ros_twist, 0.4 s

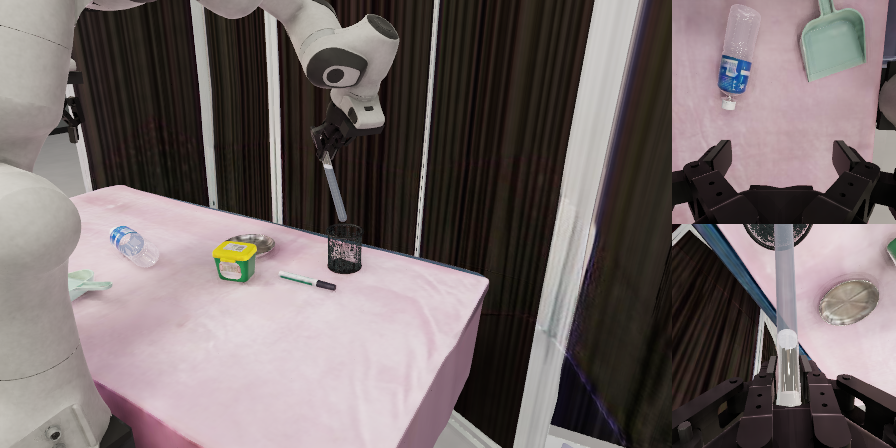R 685 -233 269, 22 54 -81, -92 39 1, 18. L 321 263 295, -4 0 -100, -100 -4 4, 85. Camera -195 -852 521, 77 52 -37, 56 -83 0

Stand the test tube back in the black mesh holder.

right_twist: {linear: {x: 0.000, y: 0.000, z: -0.001}, angular: {x: 0.00, y: 0.00, z: 0.00}}
right_gripper: {position: 0.000}
left_twist: {linear: {x: 0.000, y: 0.000, z: 0.000}, angular: {x: 0.00, y: 0.00, z: 0.00}}
left_gripper: {position: 0.085}
